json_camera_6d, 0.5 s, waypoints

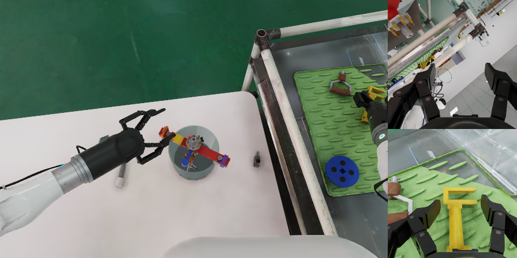R 547 -99 931, 34 -50 79, 92 37 -16, 57. L -69 -16 818, 75 -44 48, -34 -89 -29, 69. Camera 1037, 0 -40 -92
{"right": {"position": [0.547, -0.099, 0.931], "rotation": [0.210, -0.781, -0.588, 0.916, 0.368, -0.161], "gripper": 0.057}, "left": {"position": [-0.069, -0.016, 0.818], "rotation": [-0.558, -0.049, 0.828, -0.345, -0.894, -0.285], "gripper": 0.069}}

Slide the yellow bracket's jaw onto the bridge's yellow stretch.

{"right": {"position": [0.550, -0.106, 0.941], "rotation": [0.211, -0.781, -0.588, 0.917, 0.367, -0.158], "gripper": 0.058}, "left": {"position": [-0.069, -0.016, 0.818], "rotation": [-0.558, -0.048, 0.828, -0.345, -0.895, -0.284], "gripper": 0.070}}
